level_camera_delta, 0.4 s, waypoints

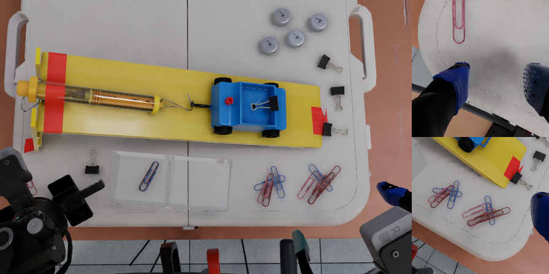R 141 495 -11, -37 62 70, 88 -3 48, 99. L -227 610 11, -16 94 31, 88 0 47, 42. Camera 638, -2 99 16, 100 2 0

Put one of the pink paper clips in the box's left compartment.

R500500500500500500499 L456500519500499500501
